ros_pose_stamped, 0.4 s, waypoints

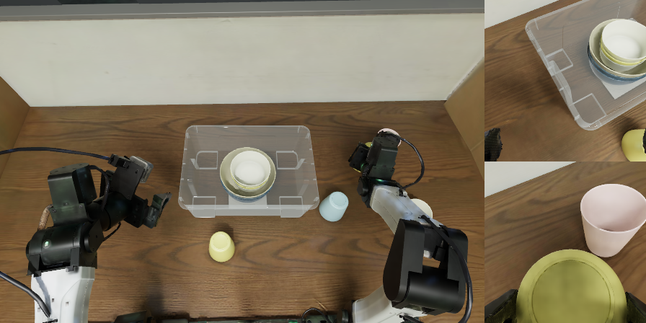R 462 -387 129, 74 -36 -57, -48 -88 -7, 61. L 290 214 287, 67 -38 -64, -49 -87 0, 92. Camera 21 20 883, 49 -2 -87, -3 -100 1
right_pose: {position: {x: 0.4625, y: -0.3868, z: 0.1287}, orientation: {x: 0.854, y: -0.233, z: 0.458, w: 0.084}}
right_gripper: {position: 0.0607}
left_pose: {position: {x: 0.2898, y: 0.2135, z: 0.2868}, orientation: {x: 0.876, y: -0.230, z: 0.410, w: 0.110}}
left_gripper: {position: 0.0924}

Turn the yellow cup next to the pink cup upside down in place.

right_pose: {position: {x: 0.4598, y: -0.3817, z: 0.0864}, orientation: {x: 0.868, y: -0.203, z: 0.442, w: 0.104}}
right_gripper: {position: 0.0566}
left_pose: {position: {x: 0.2901, y: 0.2136, z: 0.2868}, orientation: {x: 0.876, y: -0.229, z: 0.410, w: 0.109}}
left_gripper: {position: 0.0926}
